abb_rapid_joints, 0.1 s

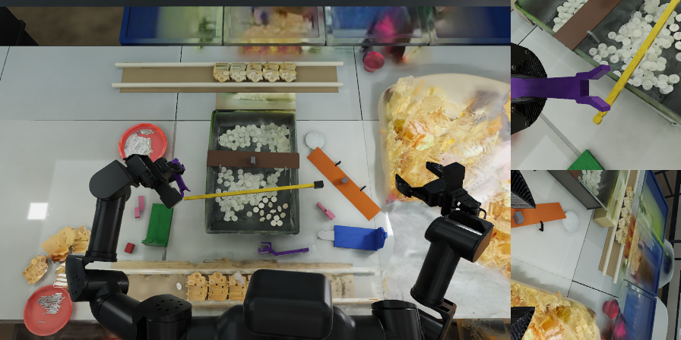R joints -3 -25 -31 -118 12 58 68, 481 -442 297, 76 30 -57, 37 -93 0, 105. L joints -29 49 -17 -83 -41 -46 -73, 498 332 202, 29 -20 -94, -56 76 -34, 20. Camera 74 59 1389, 35 0 -94, 0 -100 0
T_ROB_R: MoveAbsJ [-2.5,-25.0,-31.0,-118.0,11.8,58.1,67.5], vmax, fine, tool0;
T_ROB_R: g_MoveTo 105.2;
T_ROB_L: MoveAbsJ [-28.6,48.9,-16.6,-83.0,-41.2,-46.1,-73.0], vmax, fine, tool0;
T_ROB_L: g_MoveTo 20.0;

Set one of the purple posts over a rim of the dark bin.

T_ROB_L: MoveAbsJ [-28.0,49.0,-14.9,-82.6,-30.4,-41.9,-80.0], vmax, fine, tool0;
T_ROB_L: g_MoveTo 0.0;
